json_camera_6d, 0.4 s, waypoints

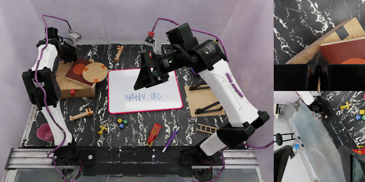R 20 -23 642, -85 29 45, 44 -10 89, 91. L -349 -181 1040, 33 -7 94, 85 46 -26, 0. Camera 930, 1 -51 -86
{"right": {"position": [0.020, -0.023, 0.642], "rotation": [-0.306, -0.951, 0.043, 0.438, -0.100, 0.893], "gripper": 0.091}, "left": {"position": [-0.349, -0.181, 1.040], "rotation": [0.413, -0.886, -0.212, 0.850, 0.458, -0.259], "gripper": 0.000}}

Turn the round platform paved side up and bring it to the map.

{"right": {"position": [0.020, -0.023, 0.642], "rotation": [-0.308, -0.950, 0.046, 0.448, -0.102, 0.888], "gripper": 0.091}, "left": {"position": [-0.329, -0.185, 1.041], "rotation": [0.406, -0.889, -0.211, 0.854, 0.451, -0.258], "gripper": 0.000}}
